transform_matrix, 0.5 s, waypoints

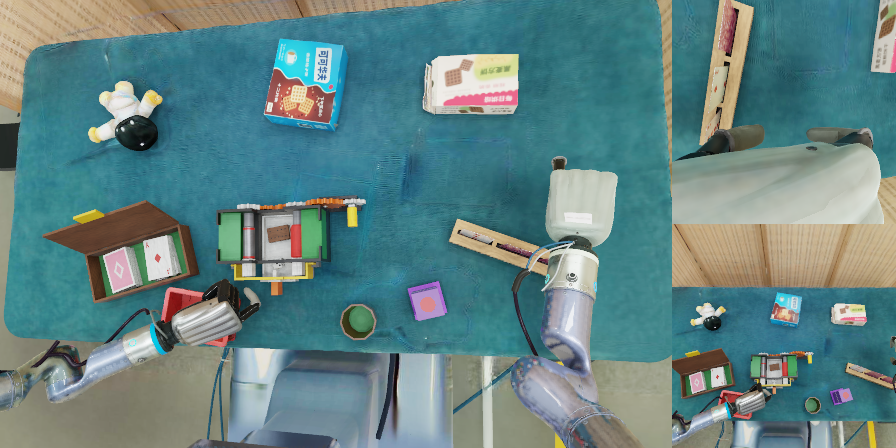R 453 -459 158, 15 6 -99, 99 -9 14, 40, tips -6 95 117, -20 137 140, -25 92 89, -46 87 89, -60 89 72. L 298 99 93, 30 -8 -95, -3 -100 8, 35, tips 26 93 115, 48 132 134, 43 85 81, 56 87 66, 71 88 55. Camera 342 -253 906, 10 19 -98, 1 -98 -19
right matrix: 0.076 0.986 0.149 0.453 0.995 -0.086 0.060 -0.459 0.072 0.144 -0.987 0.158; gripper: 0.040; thumb: -0.006 0.095 0.117; index: -0.020 0.137 0.140; middle: -0.025 0.092 0.089; ring: -0.046 0.087 0.089; little: -0.060 0.089 0.072
left matrix: 0.952 -0.027 0.304 0.298 -0.002 -0.997 -0.081 0.099 0.305 0.077 -0.949 0.093; gripper: 0.035; thumb: 0.026 0.093 0.115; index: 0.048 0.132 0.134; middle: 0.043 0.085 0.081; ring: 0.056 0.087 0.066; little: 0.071 0.088 0.055

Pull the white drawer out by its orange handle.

right matrix: 0.078 0.986 0.147 0.453 0.994 -0.087 0.059 -0.459 0.071 0.142 -0.987 0.158; gripper: 0.046; index: -0.020 0.136 0.140
left matrix: 0.937 -0.111 0.333 0.293 -0.075 -0.990 -0.119 0.042 0.342 0.087 -0.936 0.086; gripper: 0.028; thumb: 0.026 0.093 0.114; index: 0.048 0.130 0.133
